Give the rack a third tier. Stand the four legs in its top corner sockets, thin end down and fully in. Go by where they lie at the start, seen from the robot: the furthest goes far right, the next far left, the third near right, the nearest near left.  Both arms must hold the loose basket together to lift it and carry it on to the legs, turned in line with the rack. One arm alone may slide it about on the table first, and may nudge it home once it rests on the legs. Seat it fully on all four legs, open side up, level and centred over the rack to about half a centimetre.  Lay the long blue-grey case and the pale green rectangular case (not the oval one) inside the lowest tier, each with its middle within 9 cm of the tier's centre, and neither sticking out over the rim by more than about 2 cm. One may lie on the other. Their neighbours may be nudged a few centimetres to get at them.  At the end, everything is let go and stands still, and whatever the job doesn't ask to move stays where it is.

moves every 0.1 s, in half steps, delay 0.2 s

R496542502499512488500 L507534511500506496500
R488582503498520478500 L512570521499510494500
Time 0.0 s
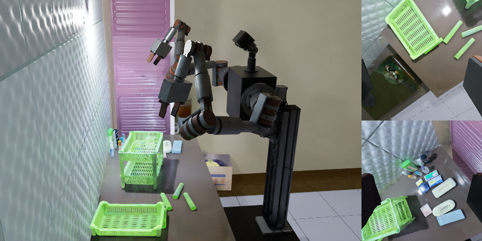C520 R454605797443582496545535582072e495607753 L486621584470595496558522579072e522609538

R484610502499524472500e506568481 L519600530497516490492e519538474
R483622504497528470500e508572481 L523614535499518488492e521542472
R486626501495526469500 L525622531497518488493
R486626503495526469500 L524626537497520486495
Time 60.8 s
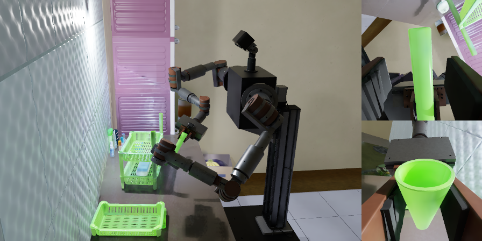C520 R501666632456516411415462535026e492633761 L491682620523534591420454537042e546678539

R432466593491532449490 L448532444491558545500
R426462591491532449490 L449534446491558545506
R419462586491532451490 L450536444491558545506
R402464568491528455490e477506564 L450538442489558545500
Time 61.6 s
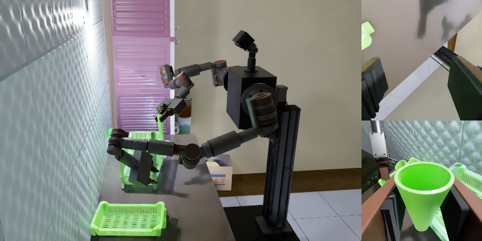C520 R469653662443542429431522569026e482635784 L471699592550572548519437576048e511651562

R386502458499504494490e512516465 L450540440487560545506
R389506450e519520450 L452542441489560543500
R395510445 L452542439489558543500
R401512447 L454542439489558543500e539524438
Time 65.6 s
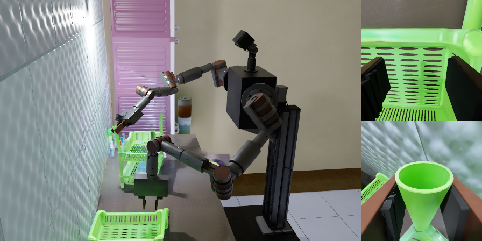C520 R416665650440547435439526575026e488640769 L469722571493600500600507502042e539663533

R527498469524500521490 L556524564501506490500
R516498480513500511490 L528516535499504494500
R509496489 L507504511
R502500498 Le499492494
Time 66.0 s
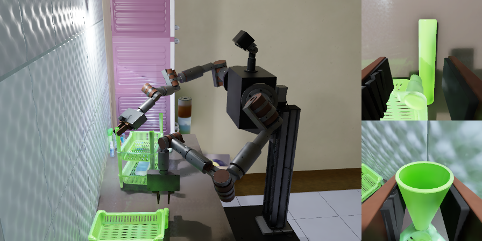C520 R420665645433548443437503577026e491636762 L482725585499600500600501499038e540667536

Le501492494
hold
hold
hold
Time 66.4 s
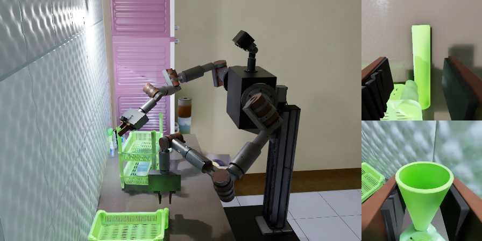C520 R422665644433548443436502577026e492635761 L483726586500600499600500498038e539667536

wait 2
R502502498504500502490 L502526498
R504506496506498505490 L502552496502500502500
R505506494506498505490 L507552495
R505506494 L507542495
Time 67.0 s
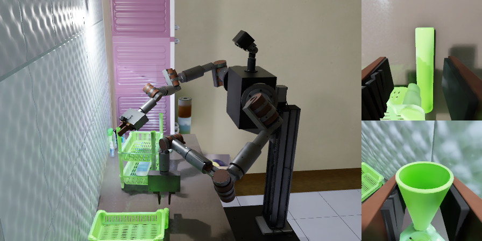C520 R421665645432548444437501577026e492635760 L482729586499600500600501498038e540668536

R502506496 L502530498
R500506498 L502524500
R500504500 L500522500
L500522500
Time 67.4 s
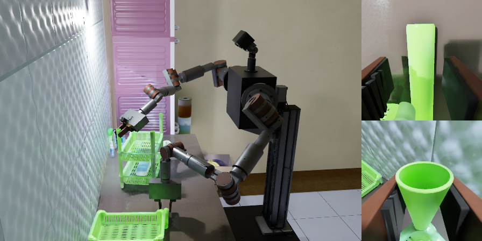C520 R421666644432548445436498577026e493635760 L483737585498600500600502499038e543671536

L500512500500500498481
L500502500500500498481
L500500500500500500493
L500500500500500500495
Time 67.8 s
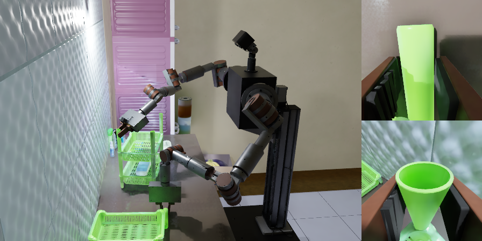C520 R421667644432548445436498577026e493635759 L483740585499600500600501499025e543672536

hold
hold
L502500500500500500506
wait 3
R500500500500500502520 L528472501
R502500500500500502520 L558442500
R530484523502498502512 L553412516500482498500
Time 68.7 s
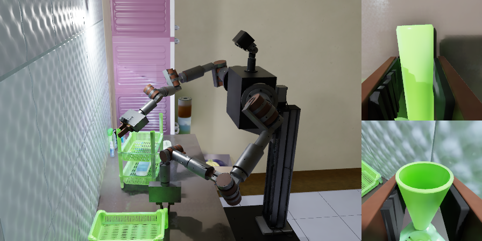C520 R421667644431548445437498577032e492636761 L485738586499600500600501498023e543671536

R560464542502496502500 L539394534499464494500
R584466545506478521500 L515400564499444490500
R603474535510460539500 L501412583499428486500
R611490532513452548500e470534595 L497416590499424486500
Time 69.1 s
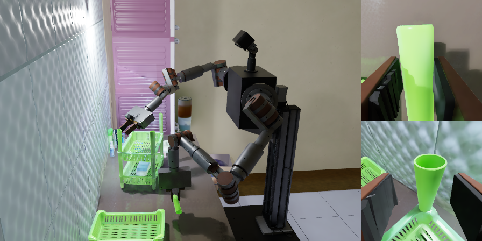C520 R434660649433544440431492572045e488637770 L495719592506600499596495526023e539669538

R614496526515448552500e479530588 L497416588499424486500
R616500524515446552500 L499416588500424484500
R616496524515446552500 L499416588500424484500e436458558
R614496524515446552500 L499416586497424486500e443448546
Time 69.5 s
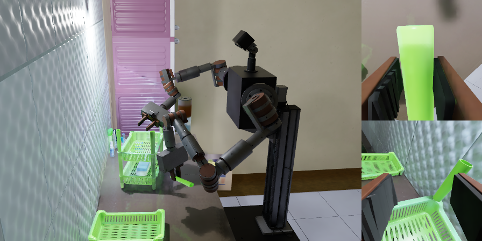C520 R455659654444530423419461544045e482640786 L495704608516599503569487571023e526667551

R614496524515446552500e486464557 L499416582495424485500
R616494524515446552500e489450545 L499416584500424484500
R616496524513446552500 L499418584500424484500
R604494523513452548500 L500424576499432486500e467444529
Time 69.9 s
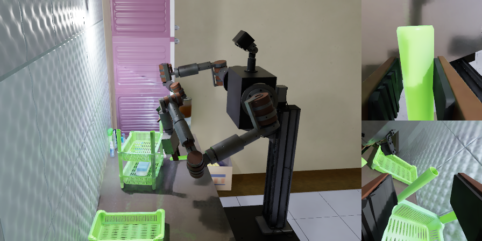C520 R484657659474522406435424501045e478630800 L496684628524596515506483598023e513657563

R596496522514456544500 L500430572499438488500e471442523
R583496517510462537500 L498442554497446490500
R567496515509468531500 L501452548499456492500
R537498508504482517500 L499474526498478496500
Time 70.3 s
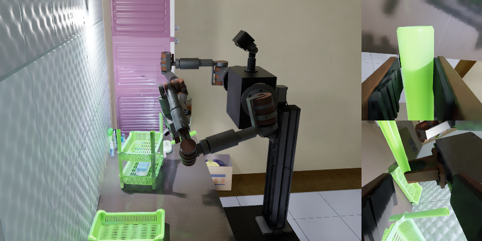C520 R502657663495525403463410479045e478616803 L496671641524594524462486591023e508649569

R510500503501496506500 L499492506
R502504502
hold
hold
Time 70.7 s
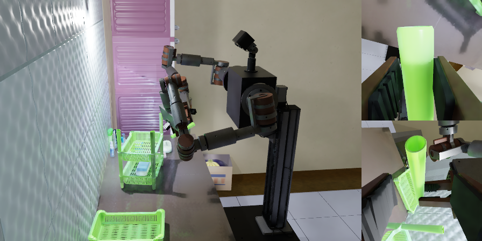C520 R509656664503528404475407473045e479609801 L496666646523593528449487585023e506646572

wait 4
R512510477491502493500
R523518452479504488500
R520524446485504488500
R509520449495502493500
R505506470500500498460
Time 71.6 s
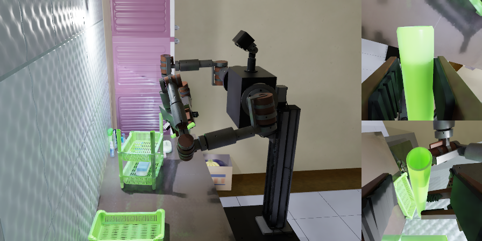C520 R512659658503520402471406480045e478622798 L496666646523593528449487585023e506646572

R503500492500500500460
R500500498500500500476
R502502500500500500482
R502500500500500500482
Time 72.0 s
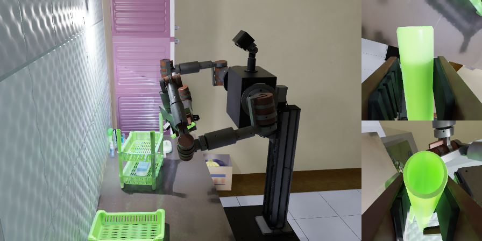C520 R512660652502518402470406482018e479627793 L496666646523593527449488585023e506646572

R500500500500500500483
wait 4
L500500500500500500519
L500500500500500500519
L500500500500498500506
hold
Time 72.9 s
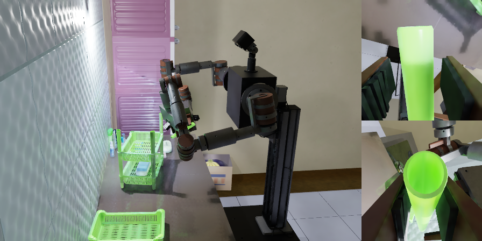C520 R512660652502518402470406482018e479627793 L496666646523593527449487585042e505645572

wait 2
L490468483500504500500
L482434464500510502500
R463488526486522495490 L481478432499534510500
R426474553473542491490 L484538406496556518500
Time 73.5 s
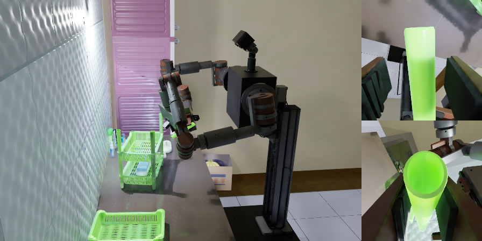C520 R512660652502518402470406482018e479630794 L495662644523594526451488586042e505644571

R406478571468552483490 L489566396494560517500e531520431
R400478576466558478490 L491570398494562515500e538516426
R401482578470556475490 L489572394494562515500
R402484576473554473490 L491572396494562515500
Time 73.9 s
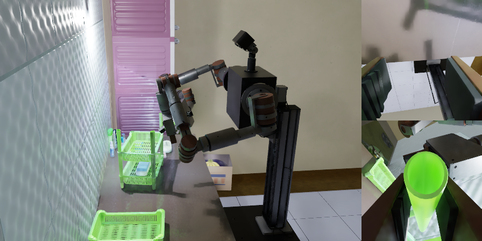C520 R493653665466497406460410517018e485658804 L491670622519597514499486599042e510644559

R398484574477552467490 L491572396494562517500
R400490574480550460490 L491572396494562517500e563516420
R398490572485544452490 L493572397494560515500e569512417
R398496570488540446490 L493572395492560517500
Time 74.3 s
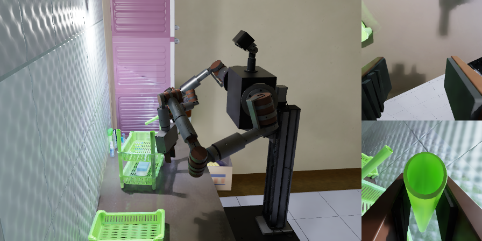C520 R473650681434495425454423545018e494675806 L488683603511599504542492590042e519650547

R396498568493534437490 L493572397494562517500
R401504564495524429490 L493572395494562515500
R403502562496520427490 L495572395494560515500
R405508560498518423490 L495570397494558515500
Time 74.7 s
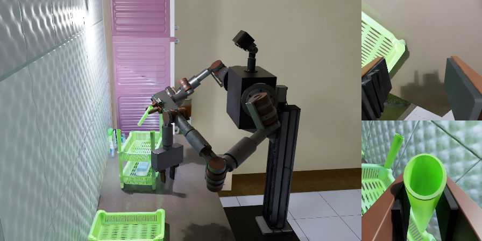C520 R452652695421525444440451564018e492672801 L485698582497600498580503560042e536652531

R412508555498516427490 L496564403492554515495
R416508550497514431490 L499560411493548513495
R433528525499508454490 L502550428495538510500
R449542503499506476490e504504476 L500540440497532508500
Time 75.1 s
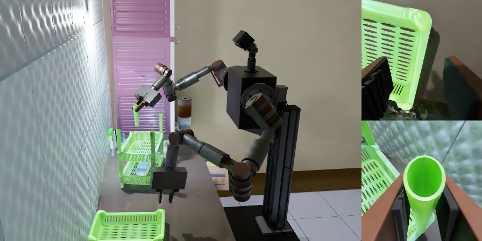C520 R431656708443568454432493573018e485659799 L483714561482598499597518515037e556651517

R478530500501502490490e508514483 L501522468498518504500
R496508498 L505506488
hold
hold
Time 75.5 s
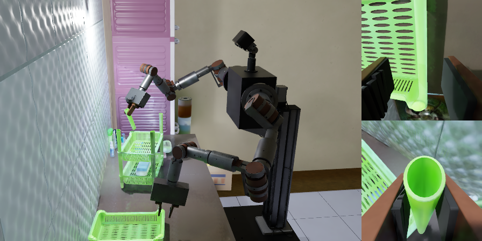C520 R424662710450575456434500575018e484657797 L483719552479598500598521501037e565648513

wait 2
R499502494498498502490 L494526497
R495502485496498504490 L490554497500498500500
R493510487 L494554497
R493516493 L494542499
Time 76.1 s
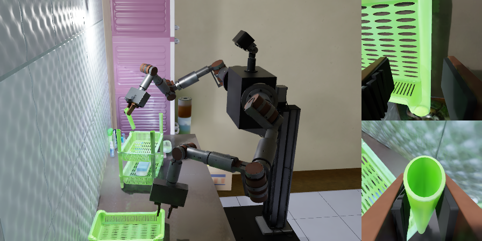C520 R424661708449573454433500574018e484658797 L481723552478598500598522501037e564649514

R496514498 L494536501
R498512498 L494536501
R498506498 L498520500500500498474
L500506500500500498474
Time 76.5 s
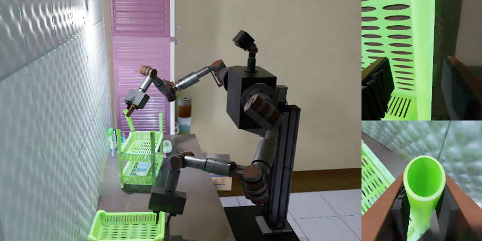C520 R423663707449572453433500574018e485659796 L480731552478598500598522502037e563652515

L500500500500500500490
L500500500500500500495
L500500500500500500495
L500500500500500500495
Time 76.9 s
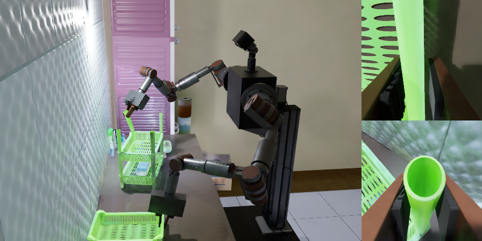C520 R423664707449573453433500574018e485660796 L480733552480598500598520502016e563653515

L500500500500500500505
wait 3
R500502502500498502490
R498504504
R498506500
R496506498
R494504495
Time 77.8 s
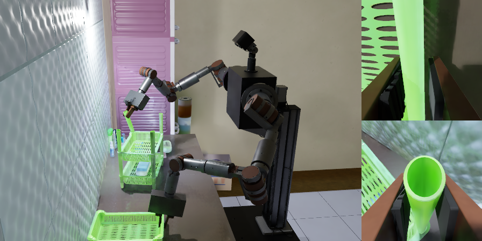C520 R423664707449572453432500573018e485660796 L480733552480598500598520502016e563653515

R494502495
R496502496
R496502498498498504490
R507498509489500513490
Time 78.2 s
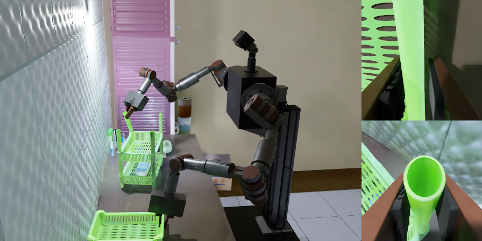C520 R422666707449572453432500573018e486661797 L480733552480598500598520502016e563653515

R520498518482500522490
R528504525481500524490
R529508527481500524490
R518508518491500513490
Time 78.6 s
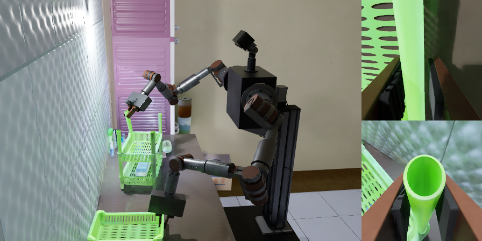C520 R425664708440558445432499573018e489669804 L480733552480598500598520502016e563653515

R507510509
hold
hold
hold
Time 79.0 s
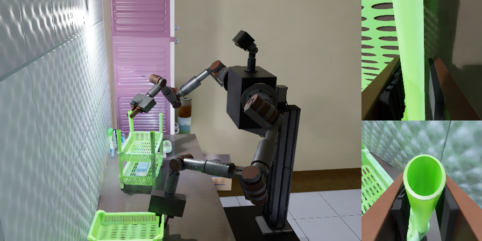C520 R427665710437552443432498573018e493676810 L480733552480598500598520502016e564652515

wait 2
R504504502495500506490 L539496474500518496500
R508508505491500509490 L578492448499536494500
R506512505493500505490 L600496430496546496500
R502510502 L606500429498554498500
R502506500500500500528 L597500440498554498500
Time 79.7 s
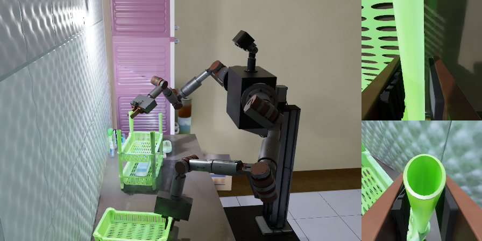C520 R428666710435548441432498573018e495678812 L490732546481598504597519483016e571645511

R500502500500500500528 L581500452498554498500
R526482525500526498516 L561502476498554498500
R553462550500550498500 L549502491498554498500
R572468487503546488500 L528502519500556500500
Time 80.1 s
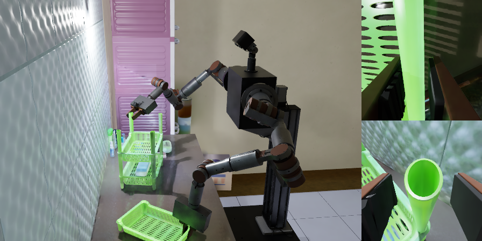C520 R428667713432548444436498576045e496679810 L508732535484598510581519444016e584627506

R576484428506538477500 L515500534500554500500
R576490393507530475500 L498500560500556500500
R570496387509526473500 L484498577500556500500
R572506389507522471500 L472498596502554502500
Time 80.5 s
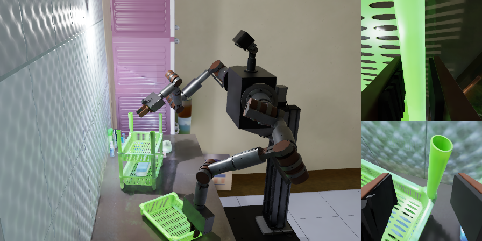C520 R442663709424559471464500593045e498675785 L514732540491598515551517416016e585626506

R576510393505522470500 L465498607502552502500
R580528404501520468500 L462498611502550502500
R584542412497516468500 L462498611502546502500
R584558424493514467495e540474448 L468498597502540500500
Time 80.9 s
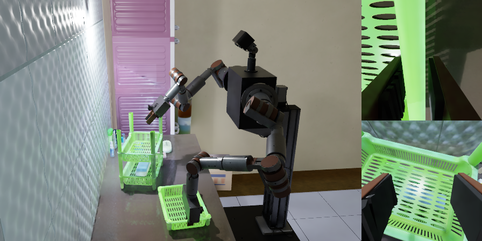C520 R457666687436576487482501598045e506663756 L509732559497598517514517403016e575641509

R587564433491512469495e504468478 L473498586502534500500
R582570444491508471500 L485498549500518502500
R577572452489506473500 L494498515
R581582456487508470500e501514506
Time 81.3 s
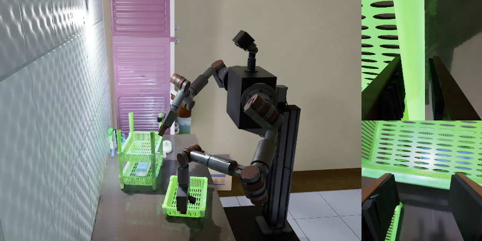C520 R477680671457589488495511599041e513657745 L503732579502598518486518403016e562653516

R581584460487506472500e507526511
R580588466485504474500
R582592470483504472500
R579590472485504472500
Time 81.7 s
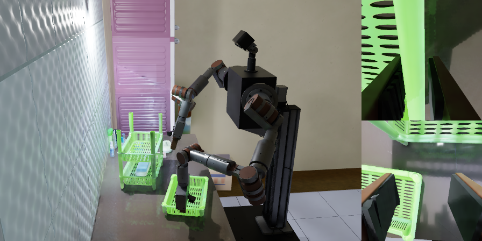C520 R492696662473594481502520598041e515661746 L503732579501598518486518403016e561654517

R575584474485504474500
R565572479486504478500e518544524
R556562484490504483500e510532523
R527532493495502491500
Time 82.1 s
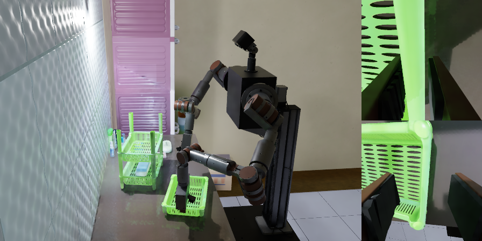C520 R511715655493594468510533594041e522674749 L503732579501598518486518403016e561654517

R508510501
hold
hold
hold
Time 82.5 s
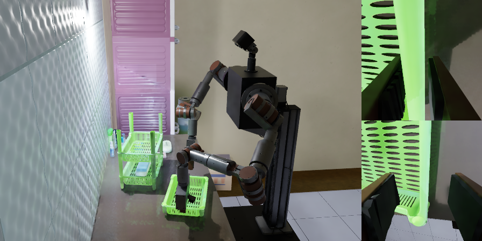C520 R514719654496594466512534593041e524677751 L503732579501598518486518403016e561654517

R495526491502502500500
R492552483502504500500
R495550485 L500500498500500500490
R499540490
R501534488e492490497
R501532488e488486497
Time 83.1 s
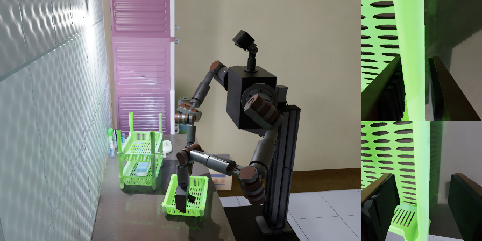C520 R511729651495594467514534593041e525677751 L503732579501598518486518403016e561654517

R494516495500500500460
R498504500500500500460
R500500502502500500479
R500500500500502498483
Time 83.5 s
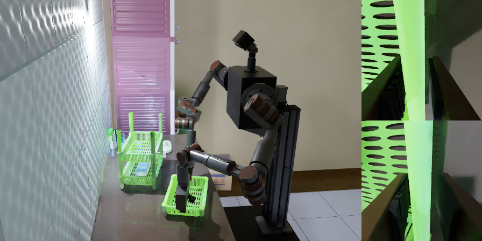C520 R512734650495594467513533594018e524676750 L503732579501598518486518403016e561654517

R500500500500502500483
R500500500500502500483
hold
hold
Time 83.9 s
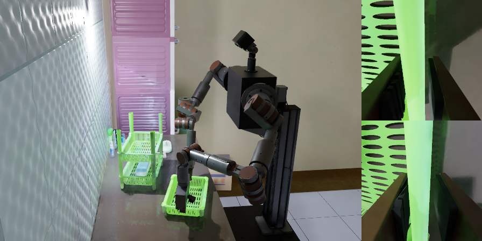C520 R512734650495595468513533594018e524676750 L503732579501598518486518403016e561654517

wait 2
R500458504 L500458504
R497416508 L499416508
R490392523 L491394525
R486386541 L485386543502498500490
R481386548498498500490 L485386551
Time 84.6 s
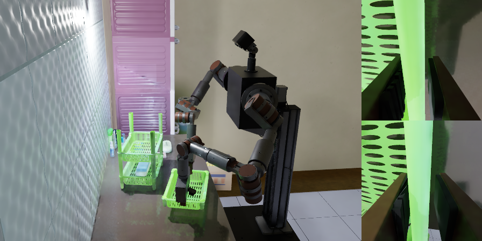C520 R512719652496595468513532594018e520673750 L503717581502598518486518403016e557651517

R481386550 L484388555
R479386550500498502490e448454513 L484386557502498502490
R479384550e449446511 L482386554
R474384552500498502490 L482386554
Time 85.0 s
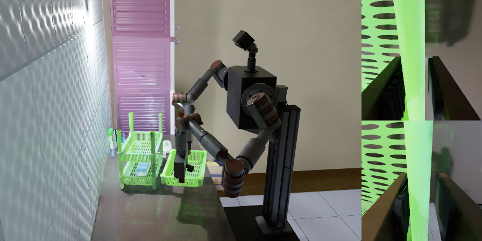C520 R509695663497595468512533594018e512666753 L501694592503598519487519403016e544648523

R475386550 L480384556500498502490
R475384550 L480384552
R475384550498498502490 L480384552
R467388551 L472388555
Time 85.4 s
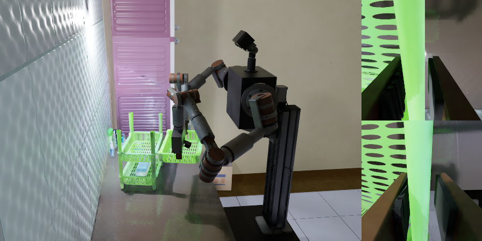C520 R506674673498595468511532594018e503656754 L498673602502598518488519402016e529640532

R458394554e451418527 L464392557500498502490
R437412560500498502490e443424548 L441412560
R415430567 L423430566
R399460566 L407460565
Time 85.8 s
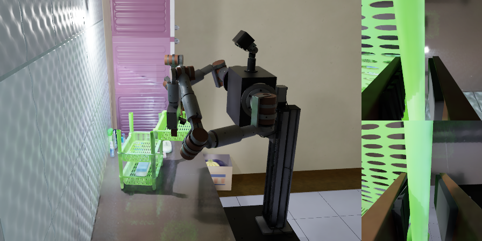C520 R496650686497594467510533594018e494642760 L489648615501598518489518402016e514626548

R389482561 L397484562
R387498561 L393498559
R387502561500498500490 L391502557500498500490
R391504557 L398504554
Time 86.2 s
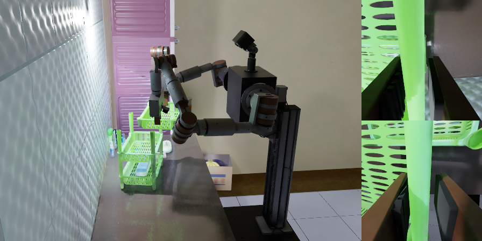C520 R477645697497594467509533594018e486635770 L471643626501598518489518402016e506617564

R400504552 L406502551
R425518540 L430516537
R447530529 L451530527
R474542515 L476542514
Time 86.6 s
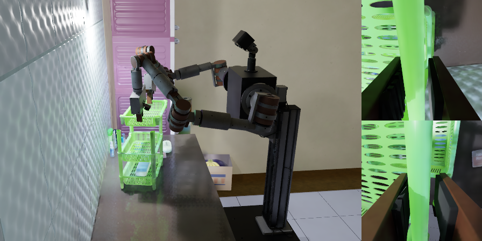C520 R454646710497594467509533594018e481633782 L448645638500598519490519402016e501612582

R493548505 L496548504
R500532502 L500530500
R500510502 L500508500
hold
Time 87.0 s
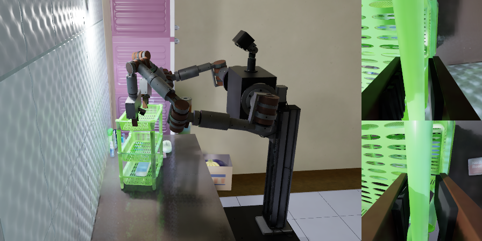C520 R451654711498595467509533594018e481636785 L445651640500598518490518402016e500614586

hold
R498506502506496503490 L500514500506498501490
R494514503514494505490 L500526502514496503490
R494514501514496505490 L502524500514498505490
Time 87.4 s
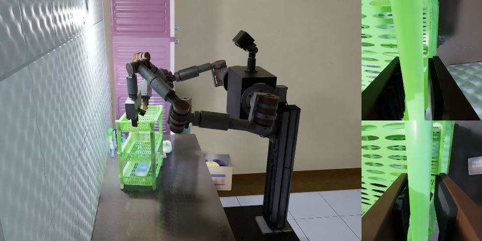C520 R451655712498595469509531594017e481636785 L445652640499598520491520402016e500616585

R486506499506496503490 L490514497
R476504498 L476506496
R482504498 L482502498
R501502488 L501502490
